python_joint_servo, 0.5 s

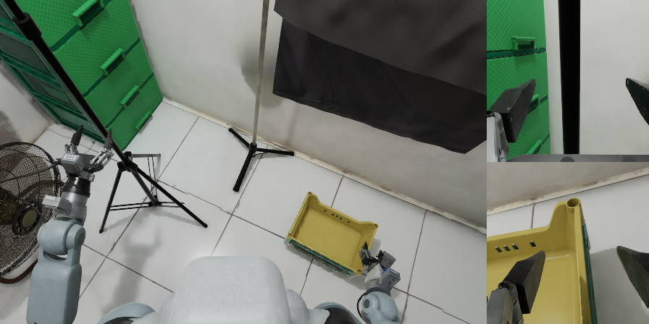R joints -123 47 47 109 70 7 16, 285 -536 227, 75 -31 -58, -48 -86 -17, 66. L joints 85 -42 -67 -126 -61 16 2, 516 380 718, 97 -16 17, -17 -99 0, 81. Camera 17 -8 1475, 46 -2 -89, -2 -100 2
right.servo_j([-2.149, 0.828, 0.823, 1.894, 1.222, 0.117, 0.284])
right.gripper.move(0.066)
left.servo_j([1.483, -0.727, -1.168, -2.196, -1.061, 0.284, 0.043])
left.gripper.move(0.081)

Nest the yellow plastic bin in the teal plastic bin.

right.servo_j([-2.188, 0.852, 0.849, 1.932, 1.201, 0.149, 0.288])
left.servo_j([1.542, -0.772, -1.232, -2.231, -1.053, 0.291, 0.080])
